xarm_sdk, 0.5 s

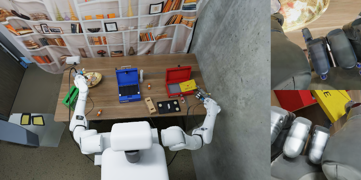R 522 -635 72, 84 52 -14, -4 33 94, 35, tips -56 -138 236, -55 -182 235, -27 -142 136, -6 -143 132, 16 -145 129. L 682 420 137, 10 -6 -99, 67 74 2, 40, tips -51 144 228, -50 194 228, -21 153 127, 0 156 123, 20 157 118. Camera -143 -14 1345, 47 -3 -88, -8 -100 -1
right.set_servo_cartesian([521.8, -635.0, 71.8, 98.5, 17.4, 124.0])
right.set_gripper_position(307)
right.move_thumb(-56.4, -138.2, 236.2)
right.move_index(-55.4, -182.1, 235.3)
right.move_middle(-26.7, -141.9, 136.5)
right.move_ring(-5.7, -143.5, 132.2)
right.move_little(15.8, -145.2, 128.5)
left.set_servo_cartesian([681.8, 419.7, 137.1, 178.7, 6.7, 137.4])
left.set_gripper_position(354)
left.move_thumb(-51.1, 144.5, 227.6)
left.move_index(-49.9, 194.3, 228.4)
left.move_middle(-21.4, 153.1, 127.5)
left.move_ring(-0.4, 155.9, 123.1)
left.move_little(20.2, 157.3, 118.2)

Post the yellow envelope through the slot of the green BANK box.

right.set_servo_cartesian([532.9, -628.5, 69.8, 98.6, 17.5, 124.0])
right.set_gripper_position(298)
right.move_thumb(-56.5, -138.1, 236.2)
right.move_index(-55.3, -181.9, 235.3)
right.move_middle(-26.6, -141.9, 136.5)
left.set_servo_cartesian([681.8, 419.6, 137.1, 178.7, 6.8, 137.3])
left.set_gripper_position(380)
left.move_thumb(-50.9, 145.1, 227.4)
